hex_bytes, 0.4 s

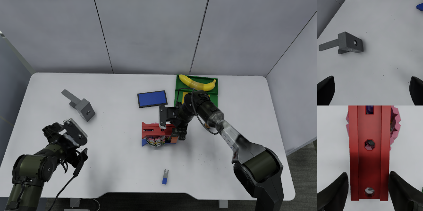R 74 824 327, -24 97 -4, -5 3 100, 46. L -252 689 233, 4 81 58, 65 42 -64, 89. Camera 952, 2 89 46, 100 -2 0

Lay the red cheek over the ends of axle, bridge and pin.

7E5807858800800800FFF80080080080080080019A
